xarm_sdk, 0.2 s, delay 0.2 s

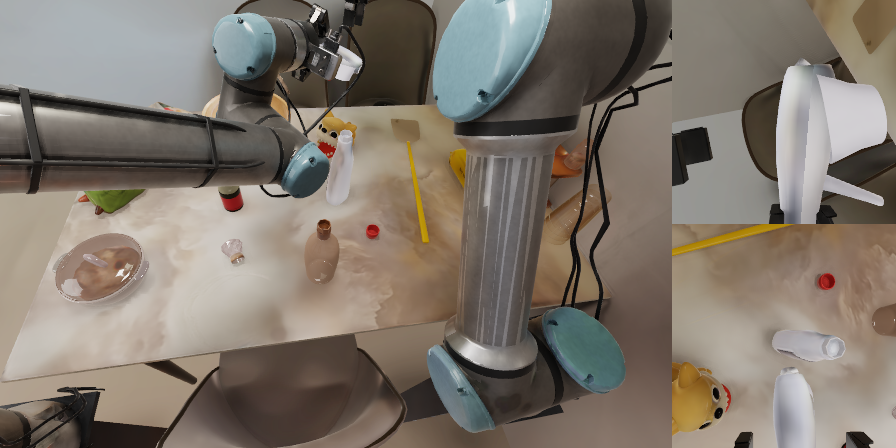R 623 -179 398, -25 15 -96, -83 48 29, 55. L 629 -120 348, 81 -47 -36, -20 36 -91, 20. Camera -50 -18 661, 56 -15 -81, -16 -98 8
right.set_servo_cartesian([623.2, -179.4, 397.7, 163.2, 0.0, -120.2])
right.set_gripper_position(538)
left.set_servo_cartesian([629.2, -120.0, 348.2, -111.6, 11.3, -124.4])
left.set_gripper_position(189)

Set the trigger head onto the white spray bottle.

right.set_servo_cartesian([614.7, -174.4, 363.5, 162.6, 0.3, -120.7])
right.set_gripper_position(539)
left.set_servo_cartesian([629.2, -119.6, 347.7, -111.6, 11.3, -124.3])
left.set_gripper_position(0)
